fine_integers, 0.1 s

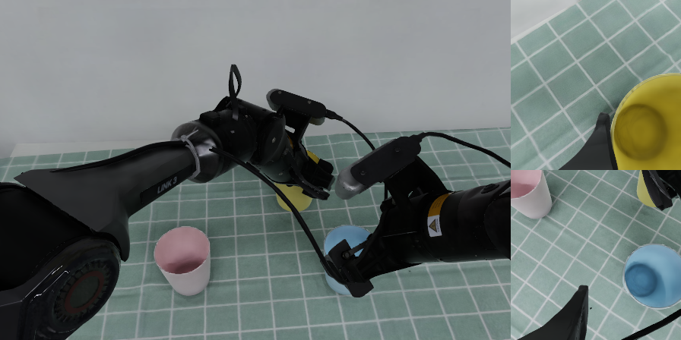R 295 -78 157, 44 33 -84, 59 -81 0, 99. L 468 -15 83, 45 -30 -84, -55 -83 0, 72. Camera 23 36 575, 68 2 -73, -1 -100 -4
29532,-7774,15745,-27045,-8851,-8079,9930,46756,-1464,8301,27424,-8237,8049,7167

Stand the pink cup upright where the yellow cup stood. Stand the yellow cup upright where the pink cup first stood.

27550,-12333,15005,-27498,-7960,-8201,10014,46756,-1507,6482,27478,-8227,8141,5813
